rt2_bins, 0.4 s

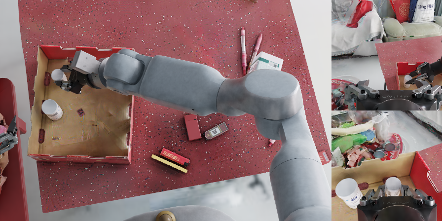R 558 213 47, 32 63 -71, 89 -45 0, 34. L 425 334 242, 80 -20 -56, -24 -97 0, 101. Camera 110 0 1279, 24 -4 -97, -18 -98 0

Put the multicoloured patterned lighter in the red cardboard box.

0 128 128 133 128 128 128 134 128 128 128 128 128 128 0
